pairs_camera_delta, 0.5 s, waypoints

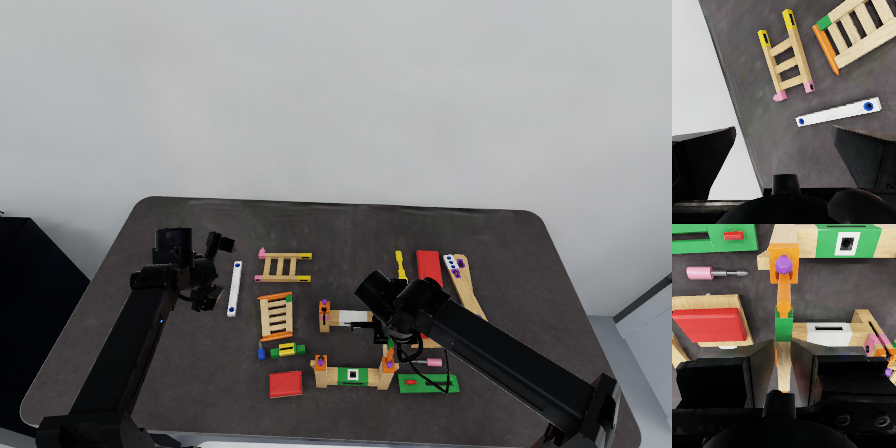R 114 231 745, 0 42 91, -100 -3 2, 12. L -252 104 820, 23 4 97, -31 95 4, 86. Camera 886, 2 -66 -75

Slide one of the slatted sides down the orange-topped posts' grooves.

R: position x=-1 y=+8 z=+10 rotation rx=+0.2 ry=-0.4 rz=+0.7 grip=-12 | L: rotation rx=-0.1 ry=+0.0 rz=-0.1 grip=+1
